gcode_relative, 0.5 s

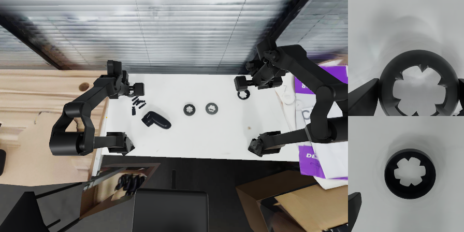R 267 -277 68, -1 0 -100, 12 -99 0, 85. L 284 313 10, 32 0 -95, 2 -100 1, 57. Camera -26 53 723, 24 4 -97, 1 -100 -3

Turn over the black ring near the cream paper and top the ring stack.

T1 G91 G1 X0.0 Y0.0 Z0.0 A0.0 B0.0 C0.0 S86.0
T2 G91 G1 X-12.5 Y-27.7 Z48.7 A0.1 B0.1 C-5.8 S46.9
